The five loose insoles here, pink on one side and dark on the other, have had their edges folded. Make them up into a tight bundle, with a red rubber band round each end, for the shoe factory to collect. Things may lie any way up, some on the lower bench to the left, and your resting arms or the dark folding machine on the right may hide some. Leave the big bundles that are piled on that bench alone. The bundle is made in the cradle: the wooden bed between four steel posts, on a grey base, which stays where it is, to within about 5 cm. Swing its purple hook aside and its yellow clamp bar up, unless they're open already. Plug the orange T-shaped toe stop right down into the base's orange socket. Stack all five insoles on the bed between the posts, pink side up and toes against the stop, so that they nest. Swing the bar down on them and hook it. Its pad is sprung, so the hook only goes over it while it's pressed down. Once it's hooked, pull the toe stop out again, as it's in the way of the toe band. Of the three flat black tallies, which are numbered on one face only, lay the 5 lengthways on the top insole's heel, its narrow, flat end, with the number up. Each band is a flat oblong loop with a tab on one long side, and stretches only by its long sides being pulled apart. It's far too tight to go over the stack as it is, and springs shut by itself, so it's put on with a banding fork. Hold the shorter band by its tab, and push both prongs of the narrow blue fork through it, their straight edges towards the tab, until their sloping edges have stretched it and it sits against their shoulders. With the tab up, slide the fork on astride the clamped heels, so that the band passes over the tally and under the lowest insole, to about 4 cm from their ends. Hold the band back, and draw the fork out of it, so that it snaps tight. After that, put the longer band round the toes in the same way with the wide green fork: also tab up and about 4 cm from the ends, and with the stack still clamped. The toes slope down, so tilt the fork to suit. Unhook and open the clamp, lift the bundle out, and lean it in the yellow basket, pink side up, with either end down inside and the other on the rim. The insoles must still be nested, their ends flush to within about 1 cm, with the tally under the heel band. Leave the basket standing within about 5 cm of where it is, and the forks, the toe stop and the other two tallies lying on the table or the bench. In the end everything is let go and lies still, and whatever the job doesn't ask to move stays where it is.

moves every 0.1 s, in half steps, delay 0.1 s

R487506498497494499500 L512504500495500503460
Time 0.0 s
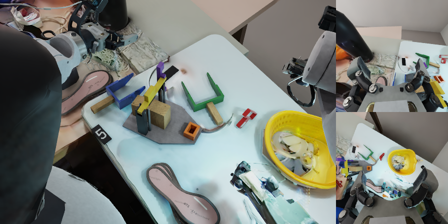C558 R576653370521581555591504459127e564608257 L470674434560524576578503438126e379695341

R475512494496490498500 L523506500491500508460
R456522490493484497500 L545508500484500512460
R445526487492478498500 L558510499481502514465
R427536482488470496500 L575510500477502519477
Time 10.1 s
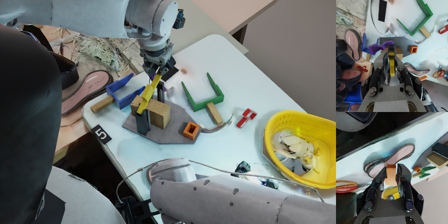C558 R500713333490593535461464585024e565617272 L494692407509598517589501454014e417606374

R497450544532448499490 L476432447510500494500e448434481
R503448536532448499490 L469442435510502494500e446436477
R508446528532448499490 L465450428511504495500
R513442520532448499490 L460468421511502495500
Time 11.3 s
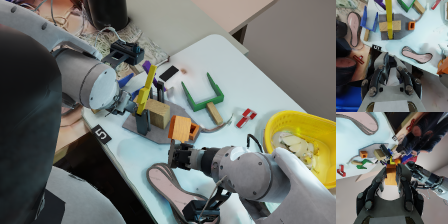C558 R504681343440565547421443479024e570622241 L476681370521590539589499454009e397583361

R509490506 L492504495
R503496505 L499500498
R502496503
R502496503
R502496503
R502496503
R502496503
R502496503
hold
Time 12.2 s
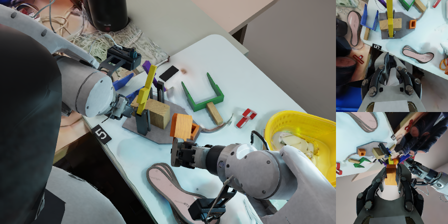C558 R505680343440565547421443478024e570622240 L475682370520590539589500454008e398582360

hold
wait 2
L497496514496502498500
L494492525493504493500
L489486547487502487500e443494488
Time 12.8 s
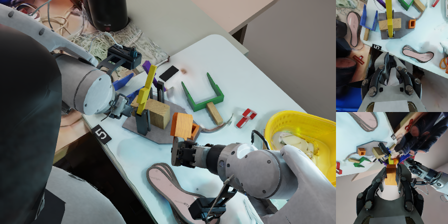C558 R505679343440565547421443478024e570622240 L475681372523590537588497452008e394582360

L485482559483504484500e435494482
L481476587480506479500
L482478600471506473500
L485486608468506471500
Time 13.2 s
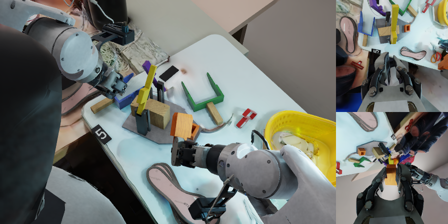C558 R505679343440565547421443478024e570622240 L473677383536590523583480447008e383584359

L489494611467506469500
L502506595469506472500
L517512584473506475500
L544520560473508475500
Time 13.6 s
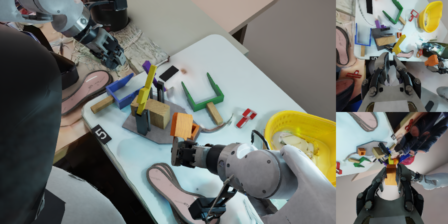C558 R505679343440565547421443478024e570622240 L474676401556583499571451449008e376595366

L563524548473508475500
L578530527477508479500
L585532516479506482500
L573534497485506488500
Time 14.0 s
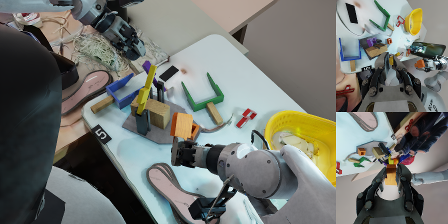C558 R505679343440565547421443478024e570622240 L488679409569570482558432456008e387604374

L557538490491502494500
L537530484
L526524481
L508504479
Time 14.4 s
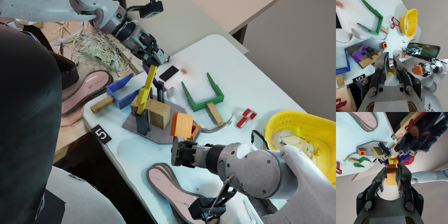C558 R505679343440565547421443478024e570622240 L499685406572566477554427459008e395610378

L496490474
L487478475
L482478476498500501500
L478478464498502504500
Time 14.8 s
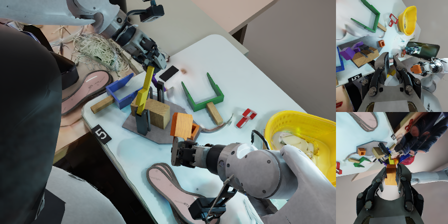C558 R505679343440565547421443478024e570622240 L498682401572566476554426459008e392608377

L474476455497500502500
L471478445497500502500e447490486
L466484441495500503500e444494485
L467492436
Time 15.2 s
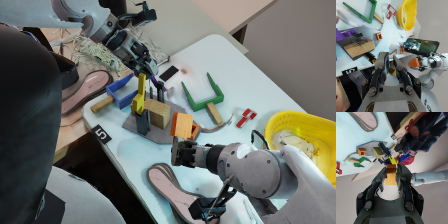C558 R505679343440565547421443478024e570622240 L492678391570567475556427461008e384605374

L467500436496502500500
L465512437495502503500
L469520442495500503500
L474520455
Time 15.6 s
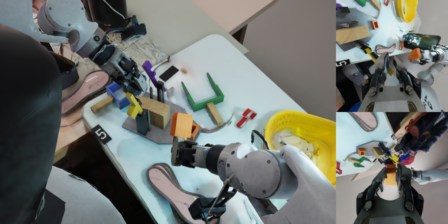C558 R505679343440565547421443478024e570622240 L486680379570566473556426463008e376604372

L480520468
L489510486
L494504494
hold
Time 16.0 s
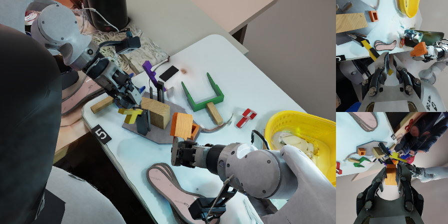C558 R505679343440565547421443478024e570622240 L484682375569566472556426464008e373605371

hold
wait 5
L504490502498500501500
L510480505
L523462500497510507531
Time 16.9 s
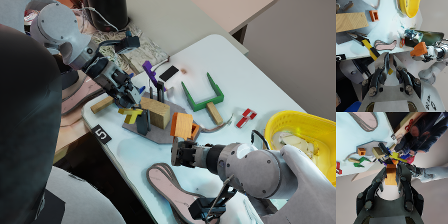C558 R505679343440565547421443478024e570622240 L484681375569567472557426464008e374604371

L532452492493518511531
L549440484489526516520
L558436476488532522500
L561436474488534522500
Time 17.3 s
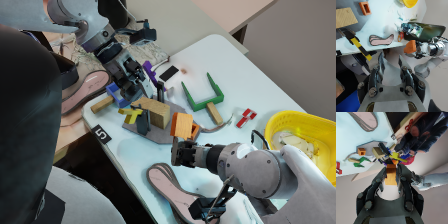C558 R505679343440565547421443478024e570622240 L490672372556571457559429461038e386600372

L560440475487532520500
L552458477489526516500
L548472475491520512500
L536498471494514509500
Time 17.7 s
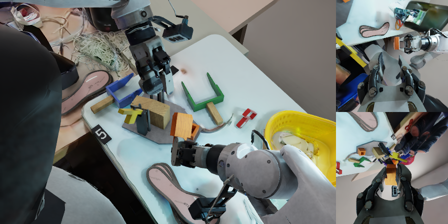C558 R505679343440565547421443478024e570622240 L501661366534573440560435454038e409598371

L531516467496508505500
L520524468498504504500
L514522473
L507514484
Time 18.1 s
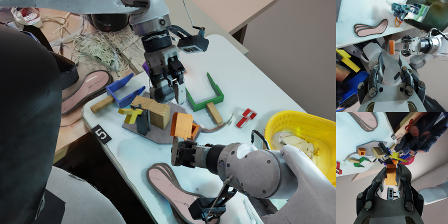C558 R505679343440565547421443478024e570622240 L505664361530573439560436452038e416599371

L504506491
L502500496
L502500496
L502500496
L502500496
L502500496
L502500496
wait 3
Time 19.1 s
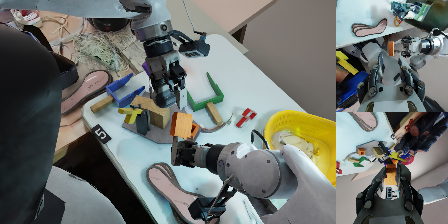C558 R505679343440565547421443478024e570622240 L506665360529573438560436453038e417600371

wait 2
L503508493
L508516486497500499500
L509526476
L509532473497498502500
L508528474
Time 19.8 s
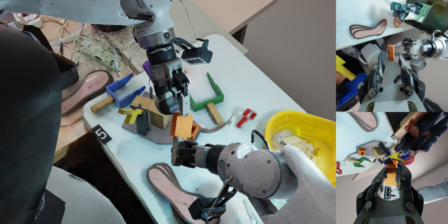C558 R505679343440565547421443478024e570622240 L508669357530572437560435454038e418601371

L506522480
L504510488
L501504494
L500500500500500500462
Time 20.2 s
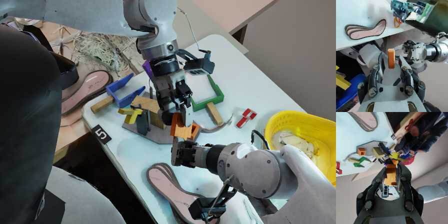C558 R505679343440565547421443478024e570622240 L509672353530572437561435455038e419602371

L498500501500500500462
L498500501500500500474
L500500500500500500484
L500500500500500500484
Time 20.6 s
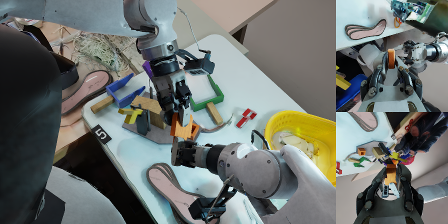C558 R505679343440565547421443478024e570622240 L509672353530572437561435455017e419602371

L500500500500500500484
R500500500500500500518
R500500500500500500518
R500500500500500500516
hold
R507492493 L495490508
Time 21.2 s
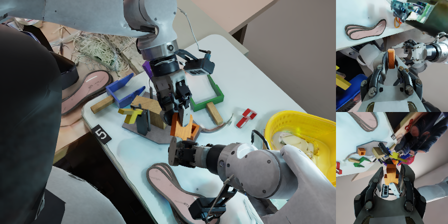C558 R505679343440565547421443478041e570622239 L509672353530572437561435455017e419602371

R514484489 L492482517
R519478486 L490476522
R519478486 L491476527
R514490489497510502500 L497494525510496501490
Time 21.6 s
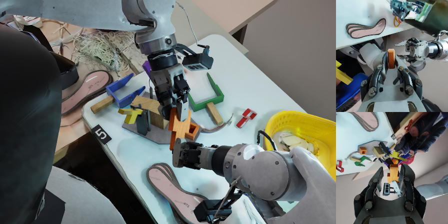C558 R508676341440565547421443477041e570623236 L507669355529571436561435455017e418601371

R507500493490518504500 L502512527520492502490
R503510489481530507500 L506530529531488504490
R507514489477540509500 L509540534538484505490
R508520483473546510540 L513548539546480507490
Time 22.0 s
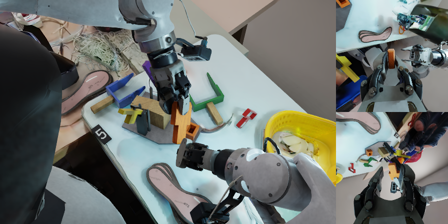C558 R511677339448568551421439502041e570625232 L509674363533583455566445449017e418597369

R507524481470552512540 L513554544552478508490
R507528481470552512540 L512558546555480508490
R507530481470552512520 L512558546556480510490
R507536481467554511509 L512558546556478510490
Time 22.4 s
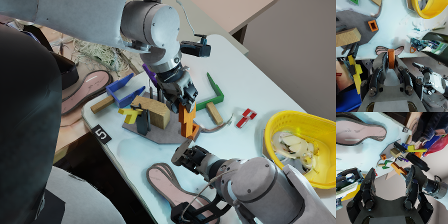C558 R513682337460575553434437540088e570626231 L513684372534594490576467445017e421593365

R506540480467552511500e495470519 L513558544555478508490e554510481
R508544479469550510500e492458526 L512562542552478508490e564524482
R513548480468552508500 L514568534547480508490
R512552478466554509500 L509566523533488508490
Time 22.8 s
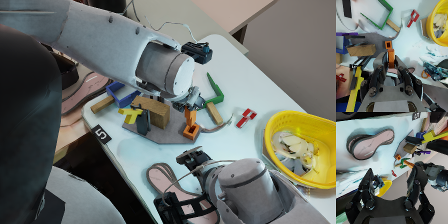C558 R515691333474585546467447578093e569620236 L516697383526589537588494452017e434596360

R511556479466554509500 L504564514519492505490
R512562478466554509500 L500548512508496502490e538518481
R514564482466554509500 L498540504e528506478
R513566480467554511500 L498514508
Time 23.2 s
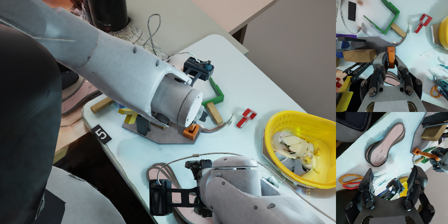C558 R517702329483593534506467594093e567612246 L517708383523587544589500454017e442601357

R513568480467554511500 L498502508
R513568480469548510500e491492562
R513564483472544508500e494500558
R510550486478534507500 Le507492489
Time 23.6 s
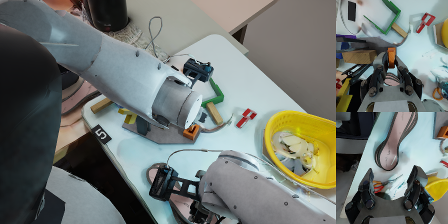C558 R519713326485597521538486591093e565610256 L517708384523587544589500455017e443601356

R507540489483524506500 Le508492486
R504522495492512503500 L500496504
R502510496 L499496503
hold
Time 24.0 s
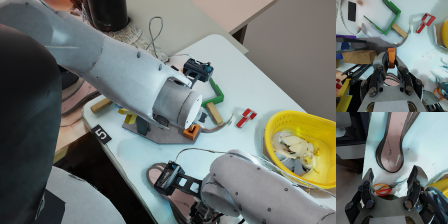C558 R520719324484598515551496586093e565611262 L517708384523587545589500455017e444600355

hold
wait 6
L500506500
L502512499498500501490
L501516497
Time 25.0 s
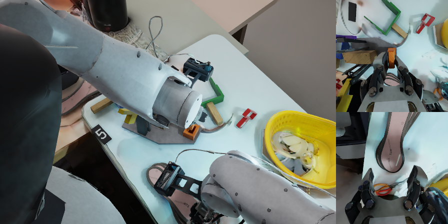C558 R520719324484598514551496586093e565611262 L517708384523587544589500455017e444600354

L502516499
L500516500
L501514502
L500514500
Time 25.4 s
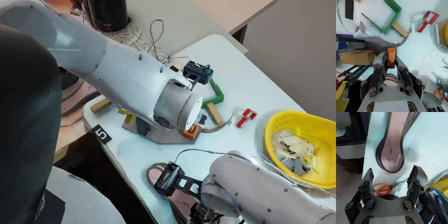C558 R520719324484598514551496586093e565611262 L517711384522587544589500455017e445602355

L500516500
L498516501
L498518501
L498518501
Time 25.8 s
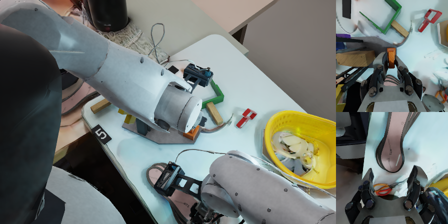C558 R520719324484598514551496586093e565611262 L517713384523587544589500455017e446604355

L498516501
L498516501
L498518501
L498516501
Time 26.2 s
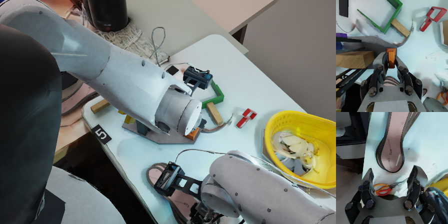C558 R520719324484598514551496586093e565611262 L517716384523587544589500455017e447606356

L497512499
L500500500
hold
hold
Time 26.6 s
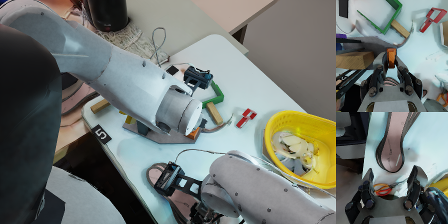C558 R520719324484598514551496586093e565611262 L517716384523587544589500455017e447606356

hold
hold
R499510498497500499507 L500502500502500499516
R497522499497500499507 L500500500502500499516
R497534499497500499505 L500502500500500500513
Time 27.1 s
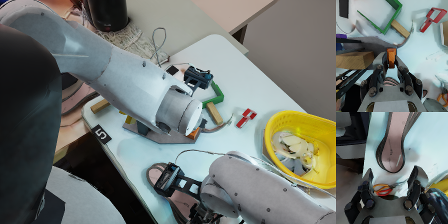C558 R520720324484598513551496586097e565612263 L517716385523587544589500455024e447606356

R496538498
R496536498 L499488498
R497530499 L497476495
R499524503 L488456500498500497500
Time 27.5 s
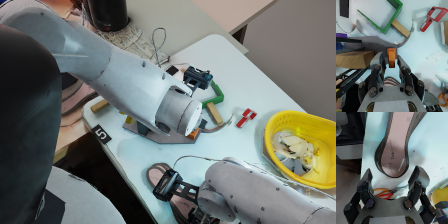C558 R519727323485598513551497586100e566615267 L517715384522587544589500455031e446605356

R499522503 L480446505
R499514503 L464448522494502494500
R499506503 L455454530491506494500
R500500504500500500460 L432462549489504493540
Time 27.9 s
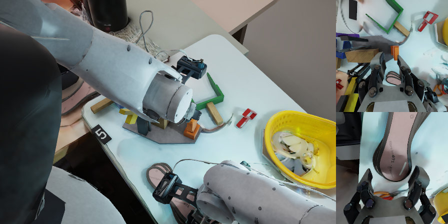C558 R519731323485598512551497586100e566617269 L512706386525588541588496453031e438597357

R500498504500500500460 L420464561488506491540
R499498503500500500460 L406474572486506492540
R498500501500500500460 L399480577484506493540
R499500503500500500460 L395496577485506495528e399502534
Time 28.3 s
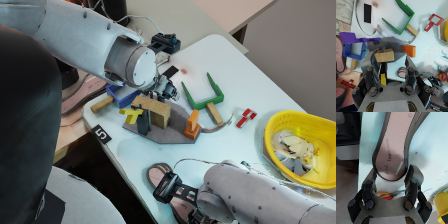C558 R519731323485598512552497586078e566617269 L496700397532590530585487448082e421591363

R499500503500500500460 L396506579486506497514e408514534
R498486501 L398524575484504501500
R498472501 L402534577486504504500
R496452505 L404546576489502509500
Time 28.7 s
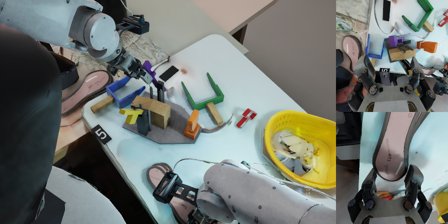C558 R519730323485598512552498586078e566616268 L476703412534592518581481445103e405593369

R495440508504500502490 L404554573491502512500
R493432511505500504490 L408564569491502520500
R491430512505500504490 L410572568491500524500
R486418516508500505490 L424574559494500528500
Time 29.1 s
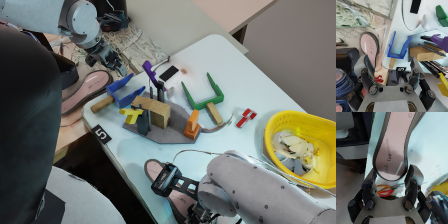C558 R518719323483598512552499585078e565611263 L458713425524597510581486444103e404601374

R483408518509500506490 L433572551495498529500e532572525
R476394526511502510490 L450564538495498526500e532568520
R472384534514502510490 L464560529498498523500
R469380545516500511490 L478546518499500517500
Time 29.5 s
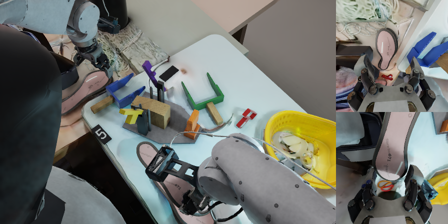C558 R512698327476595517553498585078e563605255 L445728435503600506583501445103e410615378

R469380552516500511490 L482536513498498513500
R471398560515500509490 L489518509500498507500
R470414566513496506490 L496508505
R472446572508494505490
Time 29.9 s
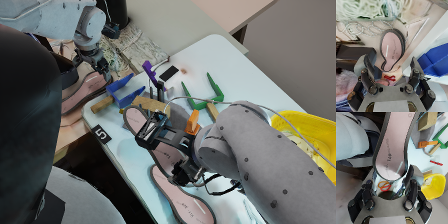C558 R506680336469592525553495585078e560600253 L442732436497600505584506445103e414621379

R474466580506492501490
R478498589501490497490
R478514601499488494490
R483538609494486490490
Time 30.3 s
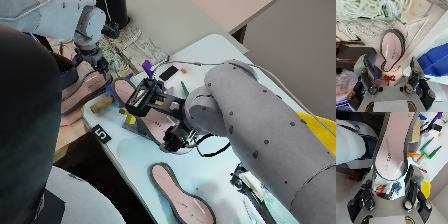C558 R502676354469592524547493588078e552598271 L442732436496600505584506445103e414621379

R486548614493484488490
R491558614492484486490
R495562614492486486490
R497564601491490489490e443578606
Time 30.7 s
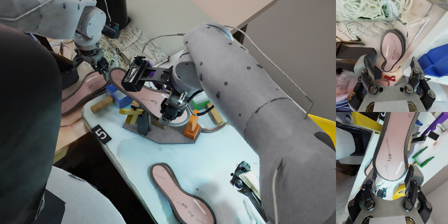C558 R500685373475595516536494593078e543603292 L442732436496600505584506445103e414621379

R499566590492492491490e445586590
R498562565495494496490
R497560544499496498490
R499548522
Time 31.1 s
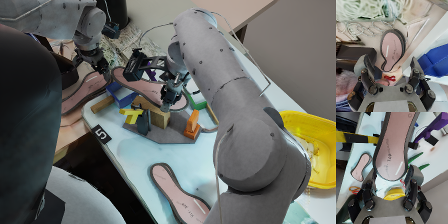C558 R501698388480597510530497595078e533617308 L442732436496600505584506445103e414621379

R497538507
R497518502
R497506502
R497498502
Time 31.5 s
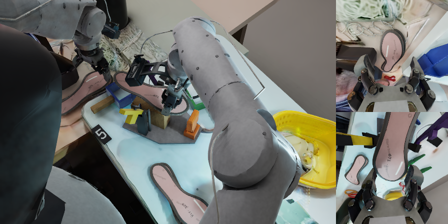C558 R501705389480598510530497595078e532622310 L442732436496600505584506445103e414621379

R497498502
R497498502
R497498502
R497498502
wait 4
R506510499499494498490 L500514500502502499500
R513522499499490498490 L500526500503502498500
R511536498497492499490 L496542498503504498500
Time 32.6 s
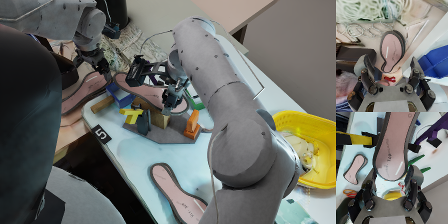C558 R501705390480598509527496596078e532623311 L443734437498600507583506445103e414622379

R506542499 L496550498
R503544498 L496546498
R501544497e490510506 L500536500502500499500
R503538498e487502506 L501518502
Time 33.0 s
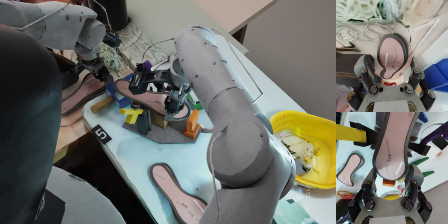C558 R502714390479597508525497597078e532627312 L442743437499600508583506444103e415627380

R508530497 L499506498
R505514497 L500500500500500500460
R502506499 L500498500501500502460
R501502497500500500514 L500498500501500502460
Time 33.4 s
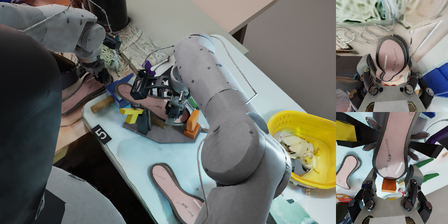C558 R503717390480598508525497597078e530627313 L442744437499600509583506444086e415629380

R501502497500500500510e489486502 L500500500500502500460
R501502497500500500508e487486501 L501498502500502500460
R506500499 L499498503500500500460
R503486498 L498484501
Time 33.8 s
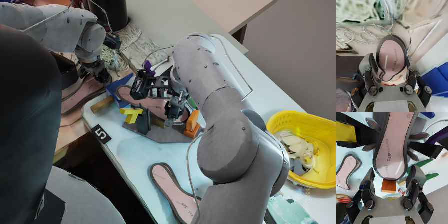C558 R503717390480598508525497597087e529626313 L442744437499600509583506444081e415628380

R501472497 L499472498
R506452491 L502448499499504498490
R509440488 L504436500501506497490
R514440477500504500500 L510426496499510494490
